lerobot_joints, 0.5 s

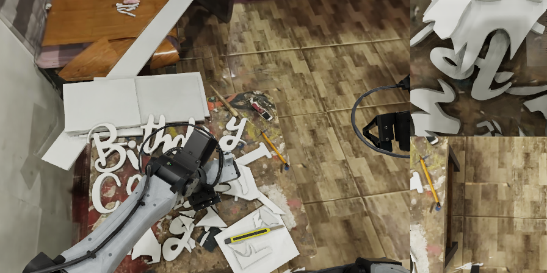R joints -12 77 99 -84 -7 -11, 277 -352 312, 48 1 -88, 0 -100 -1, 98. L joints -42 105 79 -45 8 37, 293 16 98, 16 -32 -93, -98 -19 -10, 83. Camera 91 54 800, 43 -7 -90, -17 -99 0
{"right_j1.pos": -12.5, "right_j2.pos": 77.3, "right_j3.pos": 98.7, "right_j4.pos": -83.7, "right_j5.pos": -6.7, "right_j6.pos": -10.8, "right_grip.pos": 100, "left_j1.pos": -42.3, "left_j2.pos": 104.6, "left_j3.pos": 78.9, "left_j4.pos": -44.6, "left_j5.pos": 7.7, "left_j6.pos": 36.9, "left_grip.pos": 84}

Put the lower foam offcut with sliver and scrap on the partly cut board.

{"right_j1.pos": -12.5, "right_j2.pos": 77.3, "right_j3.pos": 98.7, "right_j4.pos": -83.7, "right_j5.pos": -6.7, "right_j6.pos": -10.8, "right_grip.pos": 100, "left_j1.pos": -41.7, "left_j2.pos": 128.6, "left_j3.pos": 115.3, "left_j4.pos": -67.0, "left_j5.pos": 15.7, "left_j6.pos": 63.8, "left_grip.pos": 84}
